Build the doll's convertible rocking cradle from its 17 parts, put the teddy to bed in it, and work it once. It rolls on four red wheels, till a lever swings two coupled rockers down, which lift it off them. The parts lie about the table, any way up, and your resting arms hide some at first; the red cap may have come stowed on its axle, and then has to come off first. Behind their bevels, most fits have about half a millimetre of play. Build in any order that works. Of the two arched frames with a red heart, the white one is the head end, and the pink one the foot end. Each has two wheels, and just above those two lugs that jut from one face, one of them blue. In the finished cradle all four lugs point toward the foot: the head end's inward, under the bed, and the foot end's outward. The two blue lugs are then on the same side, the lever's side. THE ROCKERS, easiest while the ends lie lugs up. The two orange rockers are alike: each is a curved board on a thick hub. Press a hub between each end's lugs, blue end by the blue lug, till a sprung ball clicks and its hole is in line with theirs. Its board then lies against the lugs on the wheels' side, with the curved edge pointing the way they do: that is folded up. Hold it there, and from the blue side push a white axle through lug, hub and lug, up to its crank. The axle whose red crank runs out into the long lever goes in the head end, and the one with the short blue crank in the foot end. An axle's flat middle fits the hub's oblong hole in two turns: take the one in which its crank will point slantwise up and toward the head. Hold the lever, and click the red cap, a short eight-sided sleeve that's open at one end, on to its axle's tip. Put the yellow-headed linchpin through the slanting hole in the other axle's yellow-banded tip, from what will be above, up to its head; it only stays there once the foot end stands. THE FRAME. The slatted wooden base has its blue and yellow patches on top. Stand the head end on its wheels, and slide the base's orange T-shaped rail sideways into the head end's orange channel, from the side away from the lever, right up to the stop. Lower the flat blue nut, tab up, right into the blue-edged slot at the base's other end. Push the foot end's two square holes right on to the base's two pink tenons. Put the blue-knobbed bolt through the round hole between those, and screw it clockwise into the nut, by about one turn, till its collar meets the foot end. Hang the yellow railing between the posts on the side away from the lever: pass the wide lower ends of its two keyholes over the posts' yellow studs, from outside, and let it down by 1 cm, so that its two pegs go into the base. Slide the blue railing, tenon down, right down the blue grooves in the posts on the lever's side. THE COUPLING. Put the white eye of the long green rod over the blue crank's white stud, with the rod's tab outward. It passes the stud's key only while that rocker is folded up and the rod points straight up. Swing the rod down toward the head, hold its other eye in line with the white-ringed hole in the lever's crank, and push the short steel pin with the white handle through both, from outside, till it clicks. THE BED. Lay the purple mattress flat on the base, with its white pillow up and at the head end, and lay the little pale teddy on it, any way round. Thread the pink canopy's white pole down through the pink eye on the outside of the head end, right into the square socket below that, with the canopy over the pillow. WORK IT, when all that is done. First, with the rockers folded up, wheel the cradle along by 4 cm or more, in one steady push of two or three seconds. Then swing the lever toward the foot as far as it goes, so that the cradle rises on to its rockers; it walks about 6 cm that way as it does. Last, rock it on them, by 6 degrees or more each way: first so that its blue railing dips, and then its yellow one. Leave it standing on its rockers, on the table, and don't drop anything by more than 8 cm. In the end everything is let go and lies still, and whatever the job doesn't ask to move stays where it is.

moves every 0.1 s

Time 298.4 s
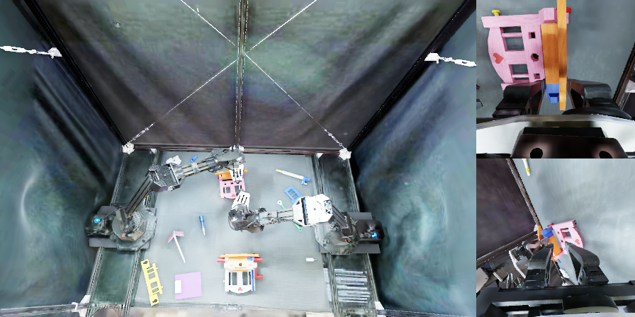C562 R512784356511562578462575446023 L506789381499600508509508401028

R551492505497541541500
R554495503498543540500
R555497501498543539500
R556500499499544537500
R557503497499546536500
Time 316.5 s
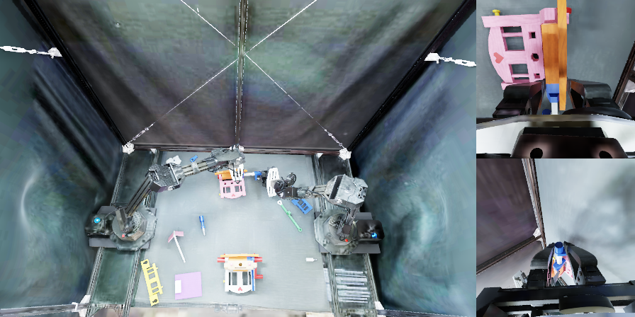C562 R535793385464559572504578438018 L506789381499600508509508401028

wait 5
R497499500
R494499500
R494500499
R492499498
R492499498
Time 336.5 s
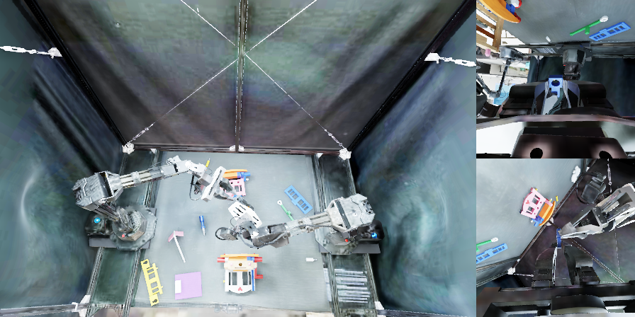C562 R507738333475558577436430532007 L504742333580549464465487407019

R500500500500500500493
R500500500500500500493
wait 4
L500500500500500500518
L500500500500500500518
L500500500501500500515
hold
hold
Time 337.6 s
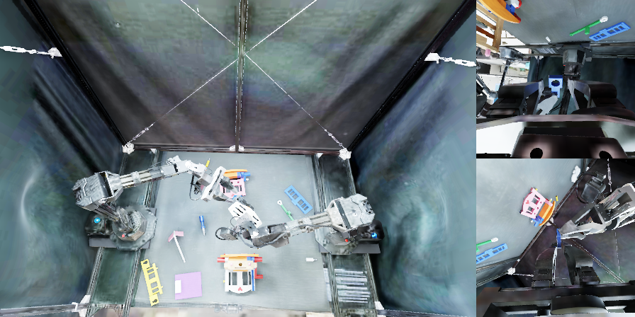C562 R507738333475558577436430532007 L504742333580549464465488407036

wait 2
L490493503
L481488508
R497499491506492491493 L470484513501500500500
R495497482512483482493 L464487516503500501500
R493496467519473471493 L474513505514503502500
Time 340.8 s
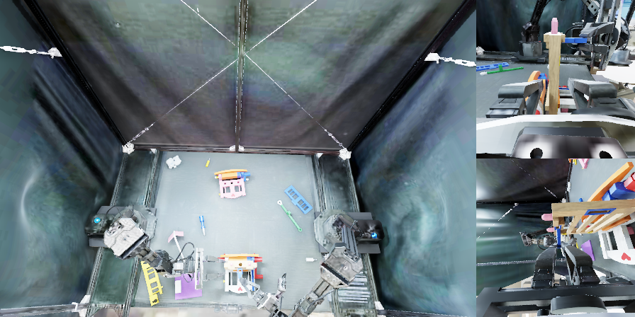C562 R509762262428501570499600498007 L497776272600500504496503600036

R503500498 L512500501
R503500499 L507500500
R503500498 L503501500
R502499498
hold
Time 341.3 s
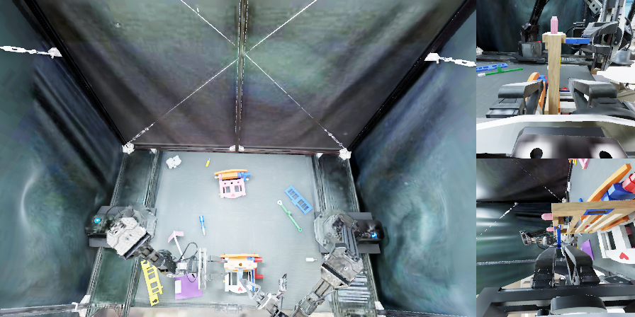C562 R509763261428501569500600499007 L500776272600500503497502600036

hold
hold
hold
hold
hold
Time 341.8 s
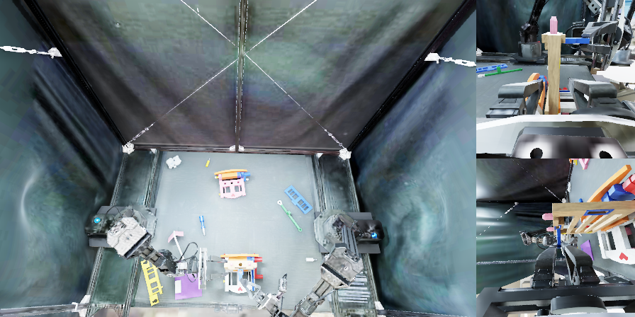C562 R510762261428501569500600499007 L500776272600500503497502600036

L499500501500500500465
L499500501500500500465
L499500500500500500479
L499500499500500500486
L499500499500500500486
L499500499500500500486
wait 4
R500499502500499502494
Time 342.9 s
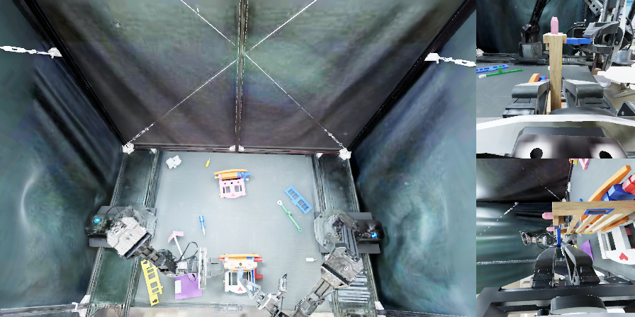C562 R510762262428501569500600499007 L500776273600499503497501600015

R500499504501498504493
R500498503501498504493
R499498502
R499498502
R499498502
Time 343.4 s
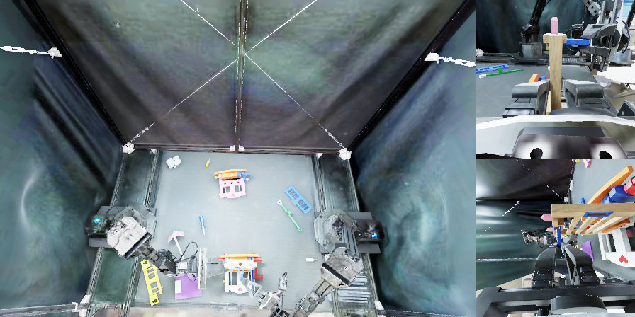C562 R510763262427498568498600501007 L500776273600499504496501600015

R499498502
R499498502
R499498502
R499498501
R499498501
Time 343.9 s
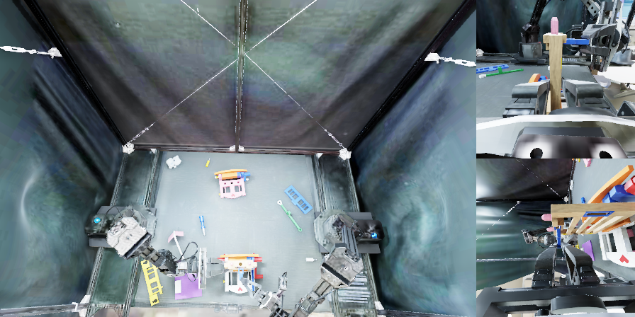C562 R510763262426497568497600501007 L500776273600499504496501600015

R499498501
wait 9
R500501501
R500500502
hold
hold
hold
hold
R500501502
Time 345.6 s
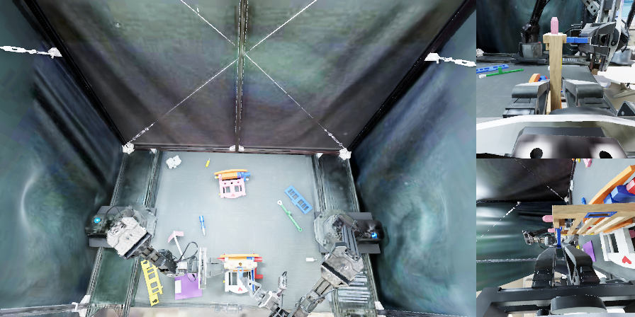C562 R510762263427497568497600500007 L500776273600499504496501600015

R500501504
R500500505
R500500504
R500500505
R500500505
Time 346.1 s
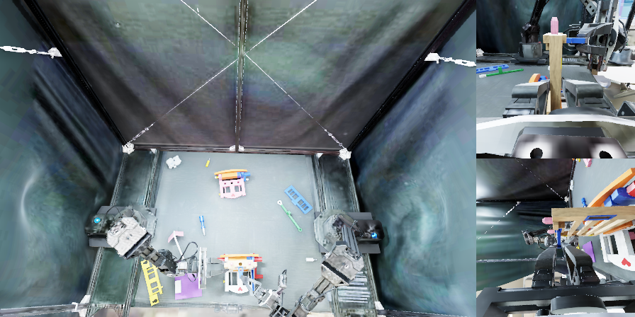C562 R510762264426497567497600500007 L500776273600499504496501600015

R499500507
R499500508
R499499508
R499500507
R499500507
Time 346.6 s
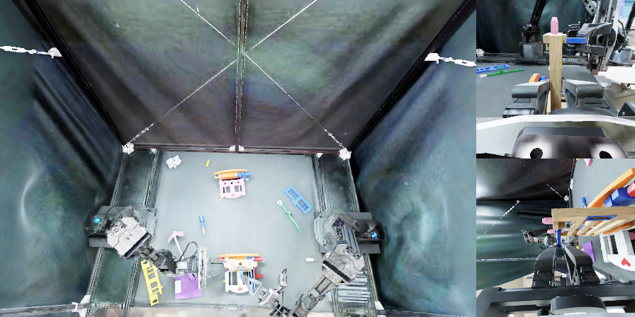C562 R510762264425497566497600500007 L500776273600499504496501600015

R499500507
R499500506
R499500506
R499500505
R499500505
R499500505
R499500504
R499500503
R500499502
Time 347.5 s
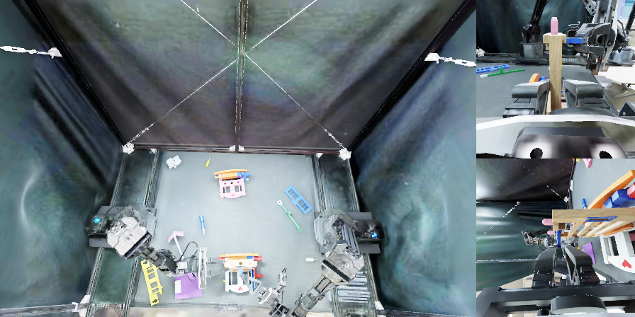C562 R510762265426498567497600500007 L500776273600499504496501600015

hold
hold
hold
hold
hold
R500499500
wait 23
R500499501
R500499503
R500499503
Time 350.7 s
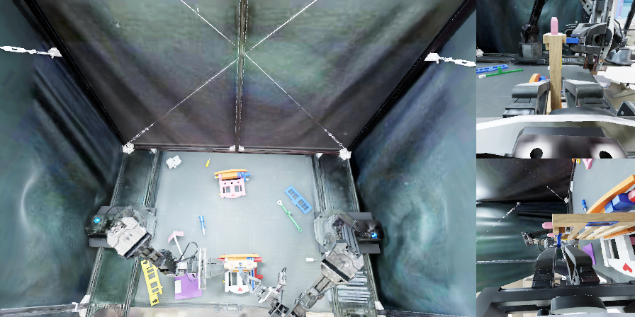C562 R510762266426498568497600501007 L500776273600499503497501600015

R500499504
R500499506
R500499506
R499499507
R499499508
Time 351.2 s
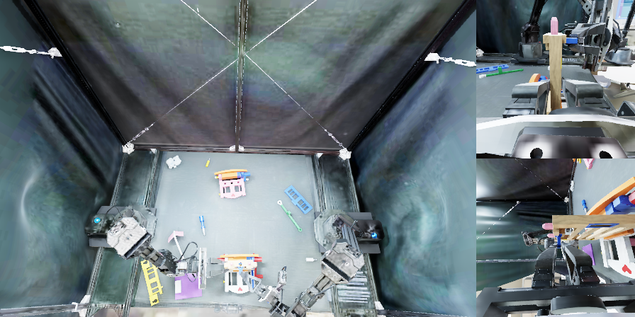C562 R510762267426497567498600501007 L500776273600499504497501600015

R499498507
R499499506
R500499506
R500499505
R500499504
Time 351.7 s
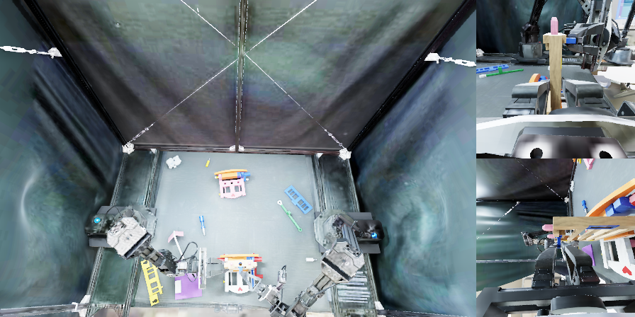C562 R510762268426498567498600501007 L500776273600499504496501600015

R500498504
R500499504
R500499504
R499499503
R499498502
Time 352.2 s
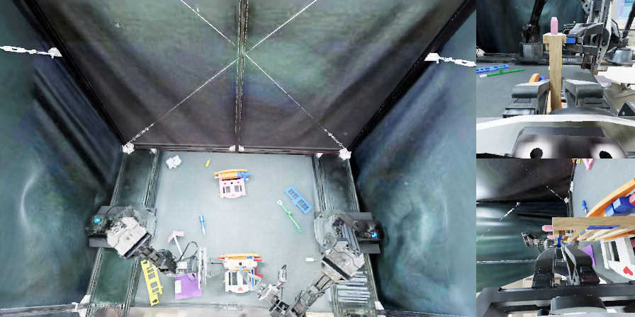C562 R510762268426498567497600500007 L500776273600499504496501600015

R499499502
hold
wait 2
R500499500500501500526
R500499500500501500526
R499501499500500500518
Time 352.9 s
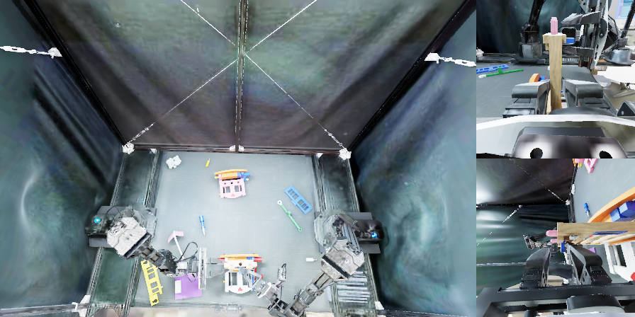C562 R509760270428497569496600500029 L500776273600499503497501600015

R501506493
R501506494
R501505494
R501505495
R510505487
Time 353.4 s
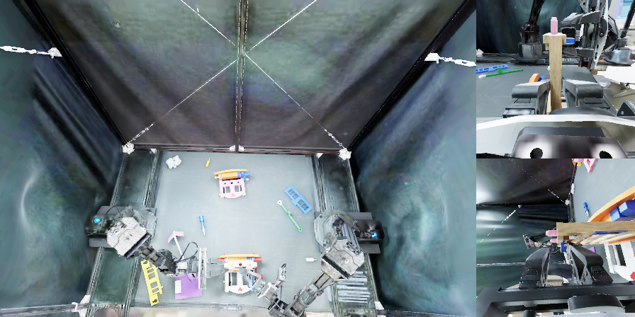C562 R509761270428497569496600500030 L500776272600499503497501600015

R519505480
R535495479500498499500
R547486483499497499500
R552475498497499499500
R551468511496501499500
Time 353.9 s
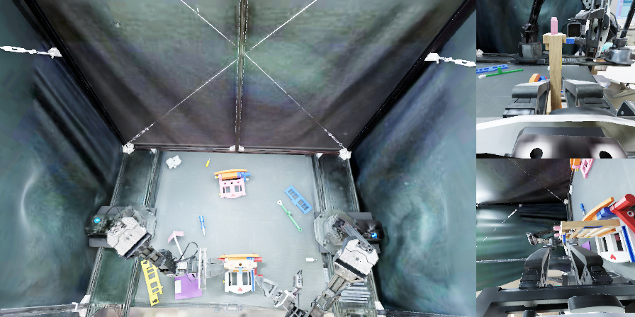C562 R523758263426499567498600498030 L500776272600499503497501600015

R536464527497511500500
R522462536498518501500
R510460546498528500500
R502457552496534500500
R499466556492535499500
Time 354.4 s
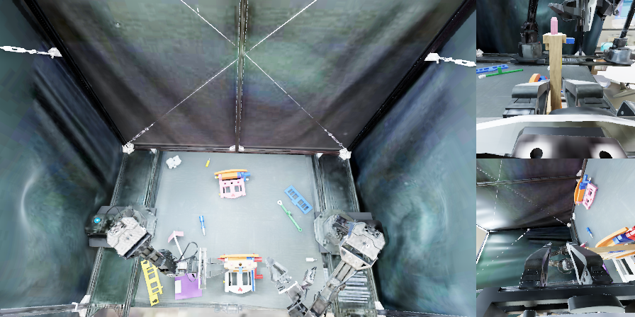C562 R532740280453504588496600494030 L500776272600499503497501600015

R499476555489532499500
R495496554484526499500
R491511554481521499500
R489526554477518502500
R490534554474518506500
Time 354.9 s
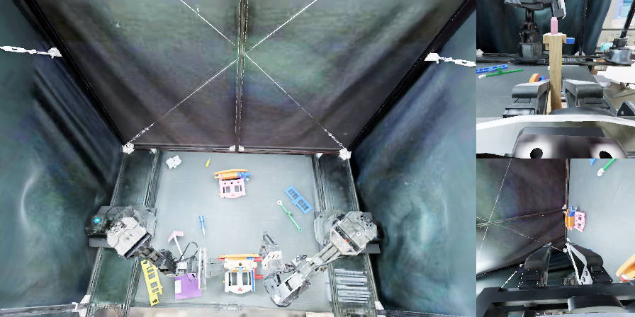C562 R529743304487529595491595470030 L500776272600499503497501600015

R493539552471520510500
R496542551469522513500
R495543548469525514500
R492543544470527515500
R484543540471530515500
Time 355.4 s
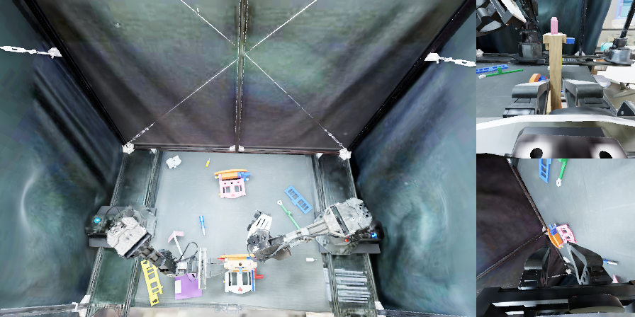C562 R526761325509568573457568441030 L500776272600499503497501600015

R475542538471532516500
R467542539473534516500
R464540541474534517500
R463534545477534519500
R463530548479533520500
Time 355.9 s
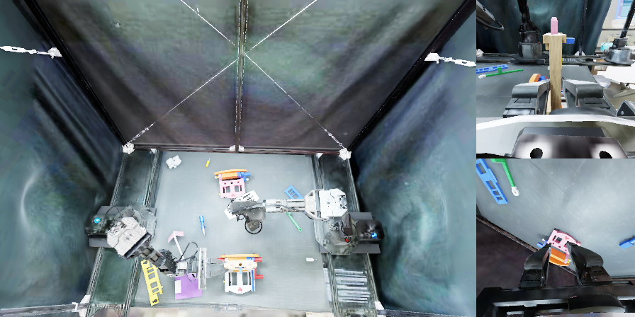C562 R512777343514593534416530454030 L500776272600499503497501600015

R466524551481532520500
R468520554482532520500
R475520544487525516500
R483521533491518511500
R489518515495510506500
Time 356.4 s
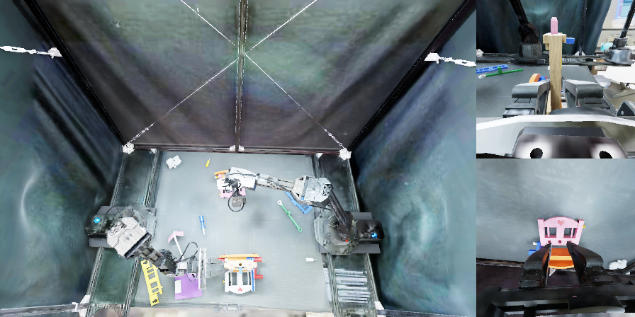C562 R502786363501599513401503484030 L500776272600499503497501600015

R494515505497505503500
R496508501498503502500
R498504500
R499502500
hold
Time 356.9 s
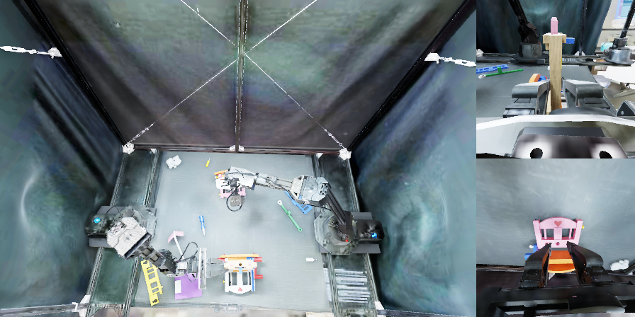C562 R500789363499599511401501485030 L500776272600499503497501600015

hold
hold
hold
hold
hold
